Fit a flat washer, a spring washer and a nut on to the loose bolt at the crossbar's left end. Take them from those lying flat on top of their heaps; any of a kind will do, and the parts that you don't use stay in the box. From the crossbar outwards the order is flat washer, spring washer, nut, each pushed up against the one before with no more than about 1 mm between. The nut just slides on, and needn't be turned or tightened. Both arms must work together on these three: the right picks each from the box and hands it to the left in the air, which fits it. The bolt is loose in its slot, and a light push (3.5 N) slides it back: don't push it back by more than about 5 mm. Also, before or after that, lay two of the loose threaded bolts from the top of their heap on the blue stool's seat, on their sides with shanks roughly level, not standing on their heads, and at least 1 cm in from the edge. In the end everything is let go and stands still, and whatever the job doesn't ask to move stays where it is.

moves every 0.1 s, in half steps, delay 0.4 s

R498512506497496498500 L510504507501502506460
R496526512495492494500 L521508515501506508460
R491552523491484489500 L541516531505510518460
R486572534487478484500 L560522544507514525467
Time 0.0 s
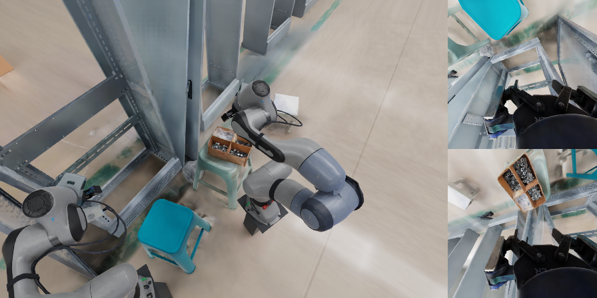C557 R508709436472587541420502440088e586668307 L358713326473589537417498444088e428667195

R482580543485476482500 L567526547508516527483
R482586551483474479500 L573528546509516528491
R484586555484472477500 L574526544509516528500
R485578556484474477500 L569522541509516528500
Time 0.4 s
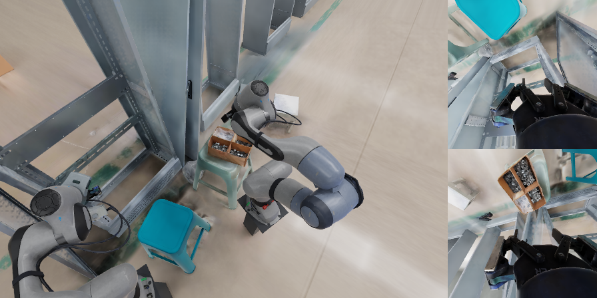C557 R508714437473589536423503436088e585665311 L361714330469587538415493447047e429668195

R484574557484472477460 L568522543509516528500
R485574560486472475460 L567522544510516531500
R486572559486474475460 L562522544509516528500
R486574561486474475460 L564526545508516530500
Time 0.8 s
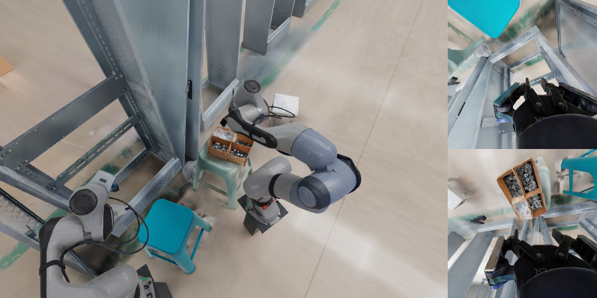C557 R505728442477594525432503427088e581655323 L372719337461581544412482455038e430669194

R486576561486472475468 L564526547508516530500
R486574561487472476479 L563526549507516529500
R486578559486474478493 L559526551507516529500
R485582556488476479500 L555524553507514529500
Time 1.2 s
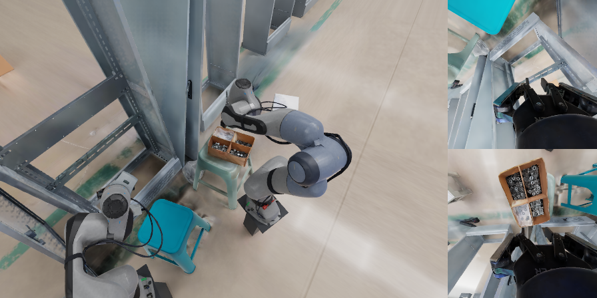C557 R503740447484598514442502418046e573647338 L383722344453573551412470462038e432670195

R485586553488478482500 L556524556507514529500
R486590544490482486500 L559520558507514529500
R488594535491486491500 L564518559507516529500
R488594528493490495500 L565516560507516529500
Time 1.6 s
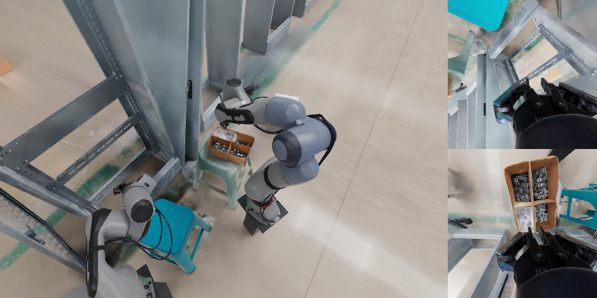C557 R502753453493600506453502412025e562642353 L393727350448563558414458469038e437672198

R488564521494494498500 L547510545505510521500
R490554515 L550510547507510522500
R488548514 L554508552509512526500
R489546512 L558506553509514528500
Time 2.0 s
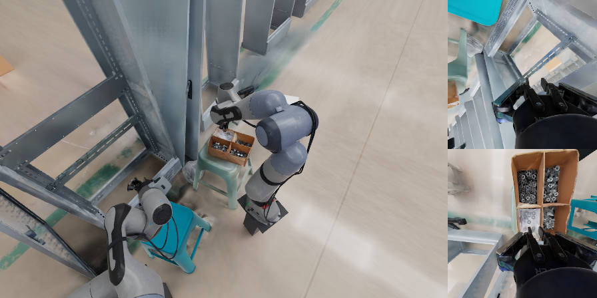C557 R501767457500600501461501408025e551642365 L403732358445554564419446475038e445674203

R491538509 L560506557512516532500
R493532507 L561502560514516536500
R492524504 L556498556515514535500
R492514504 L556498559515514538500
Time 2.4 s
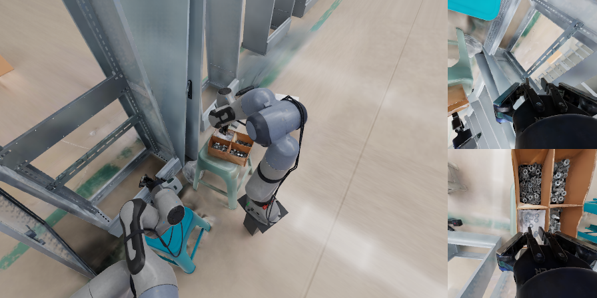C557 R501776458501600500461501408025e544643371 L412737364445548568423439481038e451678208

R492506504 L560498561517516539500
R493502503 L559496558516516536500
R493500503 L555492561516514533500
R493500503 L546486559515510528500
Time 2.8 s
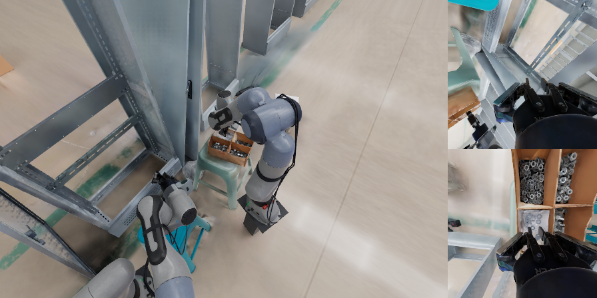C557 R501781459502600500462501408025e541643374 L422741371446540574430430487038e459686213

R493500503 L540482557514508522500
R493500503 L532482552512506518500
R493500503 L528482544511506515500
R496500502 L522484538511504512500
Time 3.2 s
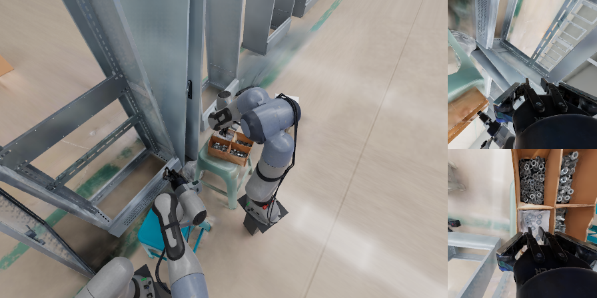C557 R501781459502600500462501408025e541644374 L431744378447530579440421489038e465696217

R496500502 L515484528510504510500
L511482522509502509500
L510482521508502506500
L510480524508502506500
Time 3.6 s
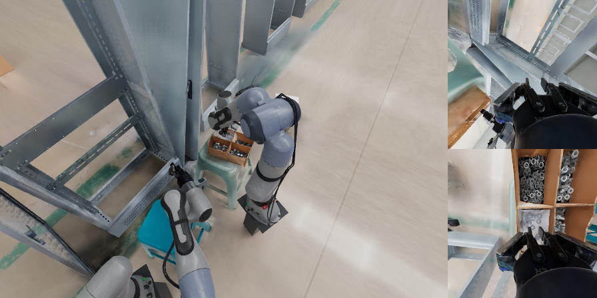C557 R500781459500600500462500408025e541644374 L436744384447525581444418489038e469702221

L509482526508500506500
L509482526507500507500
L507484522507500507500
L503484517507500507500
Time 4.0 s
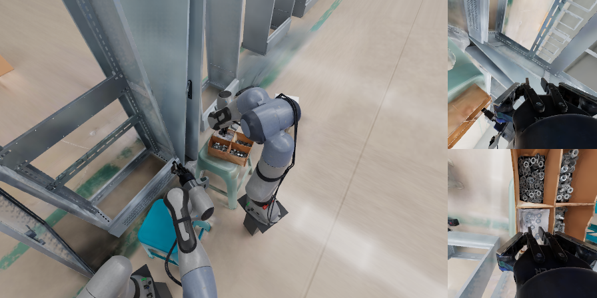C557 R500781458500600500462499408025e541644374 L437744386448524582445417489038e469703222

L499484512507500507500
L497484508507500507500
L497484508507500507500
L497484508507500507500
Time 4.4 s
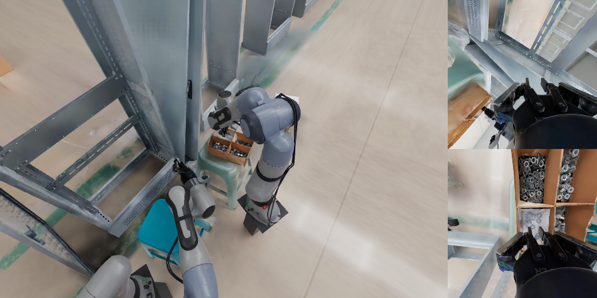C557 R500781459500600500462500408025e540644374 L439743388448524582444418489038e470703224

L497484508507500507500
L497484508508500506500
L497484508508500506500
L498484506507500505500
L498486506507500505500
L498486506507500505500
L498486506505500503500
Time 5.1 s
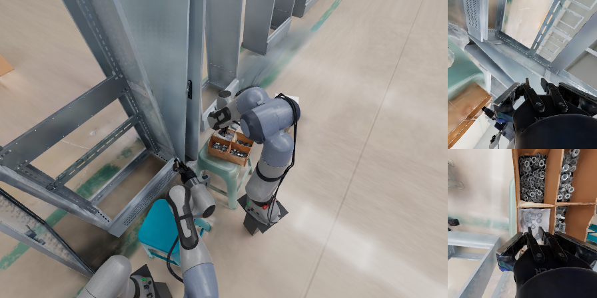C557 R500781459500600500462500408025e540644375 L439743388448524582445417489038e470704225

L499486504505500503500
L501486506506500502500
L501486506506500502500
L499486504506500502500
L498486506505500503500
L498486506505500503500
L498486506505500503500
L498486506506500502500
L498486506506500502500
L499486504506500502500
L499488504
L499488504
L499488504
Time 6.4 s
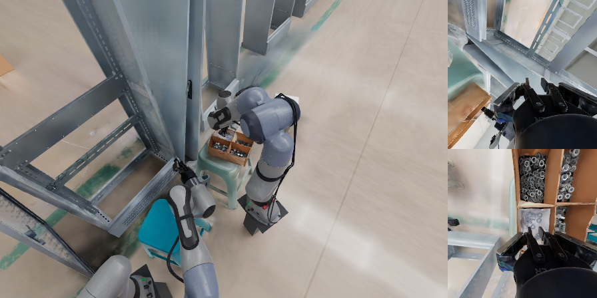C557 R500781459500600500462500408025e540644375 L439743388448523582446417489038e470705225

L499488504
L499488504
L500490503
L500492503
L502496501
hold
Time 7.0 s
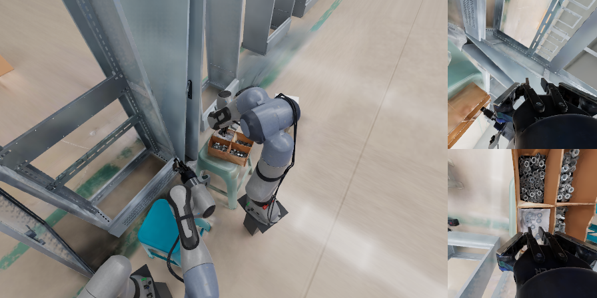C557 R500781459500600500462500408025e540644375 L438742389448522582446417488038e470705225

hold
hold
hold
R499502502
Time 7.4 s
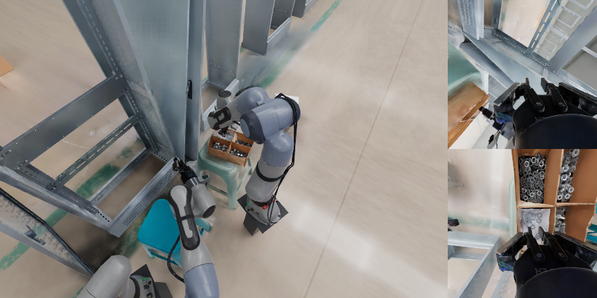C557 R500781459500600500462500408025e540644375 L439742389448520583447416487038e471706224

R499508502
R498512503
R497518505
R497524505
R495526507
R496526509
R495526511
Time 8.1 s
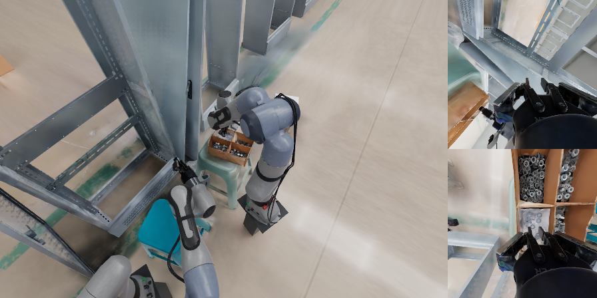C557 R500781459499600499462499408025e540644375 L439741389448520583447416487038e471706224

R495524511
R493522510
R493516510
R494512508
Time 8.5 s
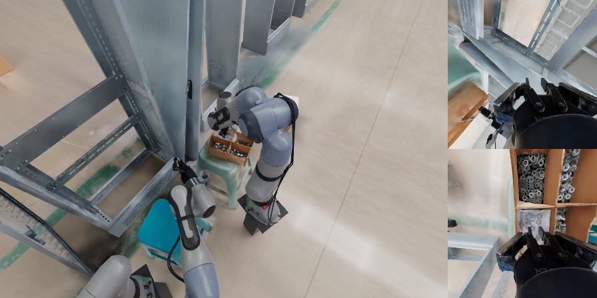C557 R500784458500600498462498408025e539644376 L439741389448520583447416487038e471706224

R494510508
R494508508
R494508508
R494508508
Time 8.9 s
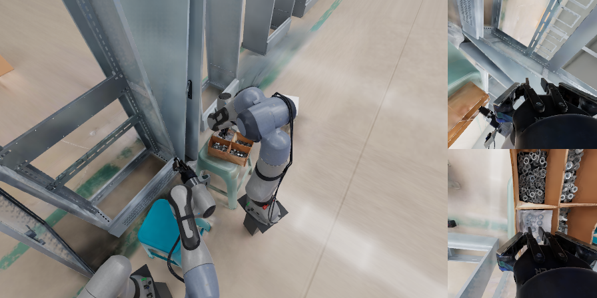C557 R500785458500600498462498408025e537645377 L439741389448520583447416487038e471706224

R494508508
R494508508
R495508507
R495508504
R498504503
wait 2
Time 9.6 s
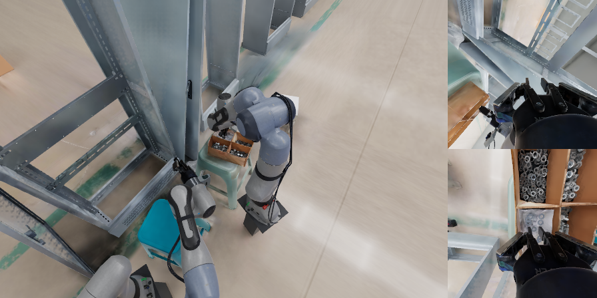C557 R500786459500600499462499408025e537645378 L439741389448520583447416487038e471706224

R502500501
R500502500
R501504498
R503506500
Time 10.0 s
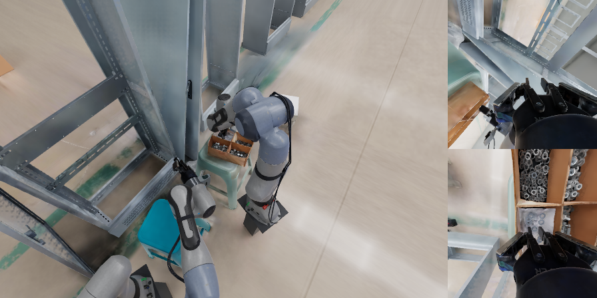C557 R499787460500600500462500407025e536645378 L439741389448520583447416487038e471706224

R503508500
R503508500
R501504498
hold
hold
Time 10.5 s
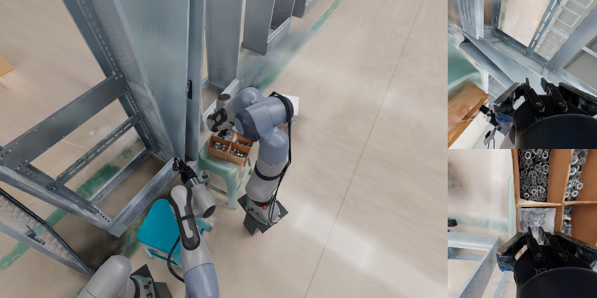C557 R499787460500600500462500408025e535645379 L439741389448520583447416487038e471706224

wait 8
R503502500500500500475
R503502500500500500475
R503502500500500500476
R506502499500500500487
R506502499500500500487
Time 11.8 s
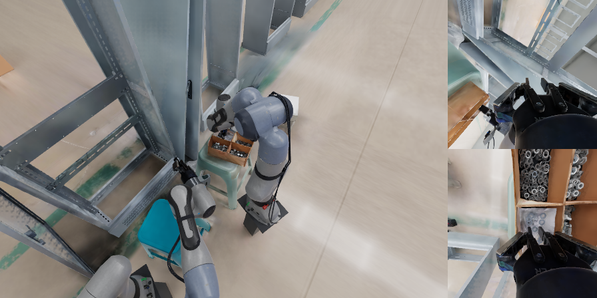C557 R499788460500600500462500408024e535646379 L439741389448520583447416487038e471706224

R506502499500500500487
R506502499
R506502499
R506502499
R506502499
R506502499
R506502499
R506502499
R506502499
R506502499
R506502499
R506502499
R506502499
R506486499
R506470499
R506422499
R506374499
R495350487494510491490
R485344472489520485490
R472374456484530477490
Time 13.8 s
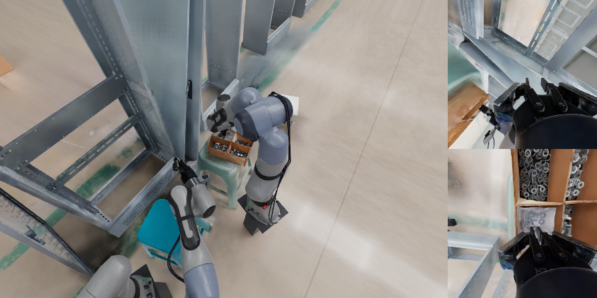C557 R499787460499600500462499407014e537645377 L439741389448520583447416487038e471706224

R466410452482534470490
R463440452479536463490
R462454456478538458490
R459462464478538458490
